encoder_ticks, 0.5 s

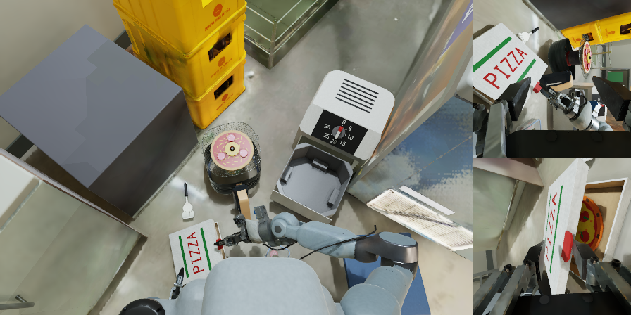R joints -29 55 -59 89 95 -27 -6, 235 114 149, -13 80 -59, 35 -52 -78, 35. L joints 153 -63 -23 -125 -95 -24 29, 107 226 310, 88 -6 -47, 45 -23 86, 79. Camera 74 31 1449, 37 2 -93, 2 -100 -1
1714,2676,1377,3056,3131,1746,1980,35,3787,1332,1784,627,966,1770,2375,79

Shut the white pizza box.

1718,2718,1331,2907,3072,1777,1837,34,3787,1332,1784,627,966,1770,2375,80
